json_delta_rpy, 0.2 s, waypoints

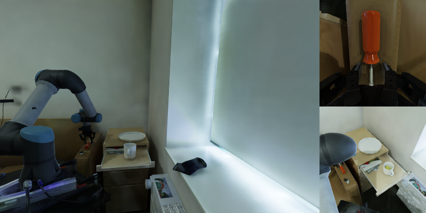R 487 476 16, 6 -6 -100, -76 65 -9, 39. Camera -222 -850 523, 79 60 -13, 61 -79 2

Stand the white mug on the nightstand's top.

{"arm": {"position": {"x": -0.6, "y": 0.2, "z": -0.4}, "rotation": {"roll": 0.2, "pitch": 0.3, "yaw": -0.5}, "grip": 0.46}}
